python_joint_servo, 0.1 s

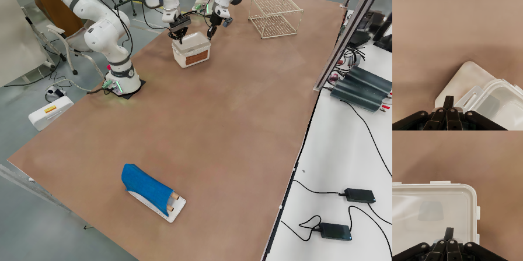R joints 5 -43 70 -160 60 134 57, 156 -169 145, 8 11 -99, -51 -85 -14, 0. L joints -7 32 -52 -129 9 156 -66, 258 2 91, -20 -31 -93, 14 -95 29, 0. Camera 853 -1156 873, -31 50 -81, 87 50 -2
right.servo_j([0.089, -0.756, 1.220, -2.787, 1.052, 2.339, 0.988])
right.gripper.move(0.000)
left.servo_j([-0.118, 0.550, -0.905, -2.253, 0.153, 2.718, -1.146])
left.gripper.move(0.000)

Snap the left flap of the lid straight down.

right.servo_j([0.086, -0.747, 1.232, -2.791, 1.063, 2.352, 0.984])
left.servo_j([-0.138, 0.555, -0.894, -2.242, 0.163, 2.722, -1.162])
